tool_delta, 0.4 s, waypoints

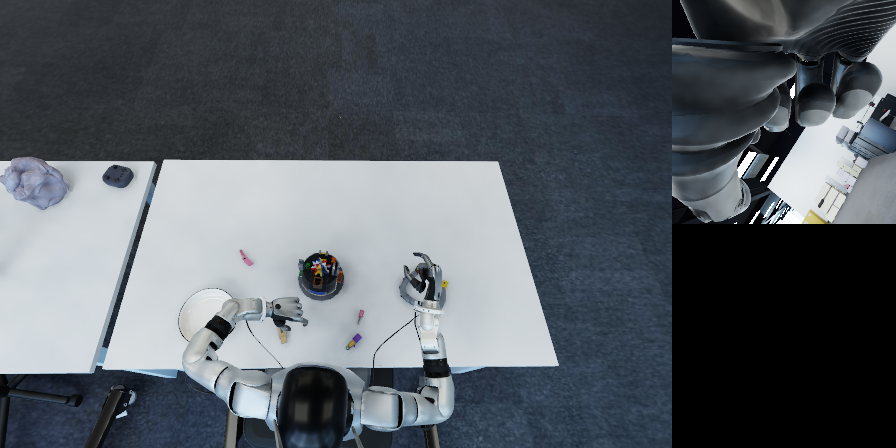R 217 845 342, -80 -20 57, 57 -55 61, 35, tips -39 71 131, -37 119 130, -32 75 77, -47 78 73, -57 81 60. L -100 1042 214, 22 87 -43, 96 -13 24, 36, tips 12 72 133, 10 122 131, 14 81 76, 29 84 75, 42 84 66. Camera 1121, 2 88 48, 100 -2 0

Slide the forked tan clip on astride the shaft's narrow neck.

R498498497500499501504t500500500i500499500 L508449544533493508497i500501500l500500500
